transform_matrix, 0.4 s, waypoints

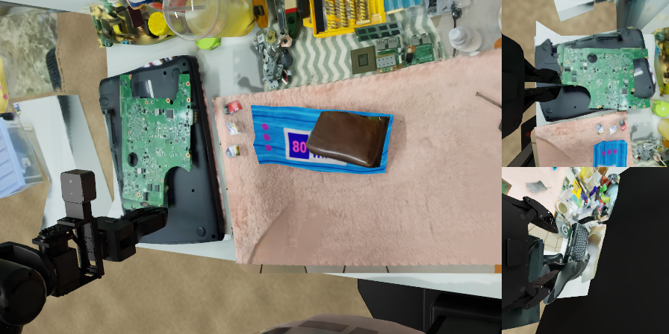R 379 -442 251, 76 32 -57, 39 -92 0, 92. L 110 488 40, 14 0 -99, -5 -100 0, 2. Camera 314 -186 849, -12 51 -85, -2 -86 -51
right matrix: 0.524 0.390 0.757 0.379 0.225 -0.921 0.318 -0.442 0.821 0.003 -0.570 0.251; gripper: 0.092
left matrix: 0.989 -0.049 0.141 0.110 -0.049 -0.999 -0.003 0.488 0.141 -0.004 -0.990 0.040; gripper: 0.002

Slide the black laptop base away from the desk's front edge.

left matrix: 0.988 -0.052 0.145 0.112 -0.052 -0.999 -0.004 0.488 0.145 -0.004 -0.989 0.040; gripper: 0.001
